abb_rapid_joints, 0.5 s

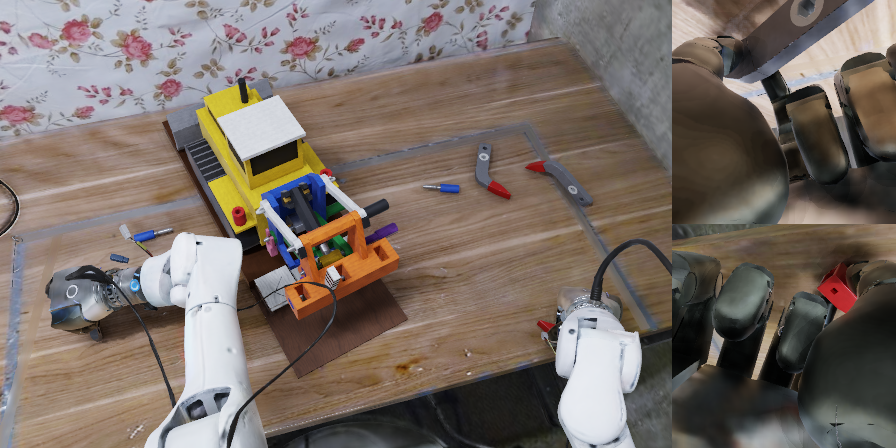R joints -87 2 2 -131 -109 -30 60, 326 -368 10, 18 12 -98, -59 81 -1, 13, tips 54 -142 239, 54 -166 239, 48 -134 149, 70 -130 139, 78 -143 115. L joints 23 -13 -4 -51 38 70 46, 615 375 31, 42 28 -86, -24 95 19, 16, tips -23 144 236, -24 168 236, -7 147 143, 14 148 139, 24 161 123. Camera 64 92 893, 54 -16 -83, -29 -96 0
T_ROB_R: MoveAbsJ [-86.8,1.7,1.8,-131.0,-109.4,-30.3,60.0], vmax, fine, tool0;
T_ROB_R: g_MoveTo 13.4;
T_ROB_R: Set_thumb [53.5,-142.1,238.9];
T_ROB_R: Set_index [54.0,-166.2,239.0];
T_ROB_R: Set_middle [48.3,-134.0,149.2];
T_ROB_R: Set_ring [70.3,-130.1,139.1];
T_ROB_R: Set_little [78.3,-142.9,115.4];
T_ROB_L: MoveAbsJ [23.2,-13.5,-4.2,-51.1,38.4,70.5,45.8], vmax, fine, tool0;
T_ROB_L: g_MoveTo 16.0;
T_ROB_L: Set_thumb [-22.7,143.5,235.6];
T_ROB_L: Set_index [-23.6,167.6,235.6];
T_ROB_L: Set_middle [-6.8,147.5,142.7];
T_ROB_L: Set_ring [13.8,148.2,139.1];
T_ROB_L: Set_little [24.2,161.2,122.7];

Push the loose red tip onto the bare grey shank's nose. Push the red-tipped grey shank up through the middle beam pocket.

T_ROB_R: MoveAbsJ [-86.8,1.9,1.8,-130.7,-109.3,-30.4,59.7], vmax, fine, tool0;
T_ROB_R: g_MoveTo 0.0;
T_ROB_R: Set_ring [70.2,-130.1,139.0];
T_ROB_L: MoveAbsJ [23.1,-13.7,-4.4,-50.9,38.5,70.3,46.0], vmax, fine, tool0;
T_ROB_L: g_MoveTo 0.0;
T_ROB_L: Set_thumb [-21.4,146.1,234.0];
T_ROB_L: Set_index [-22.7,164.6,234.0];
T_ROB_L: Set_middle [-6.8,147.5,142.6];
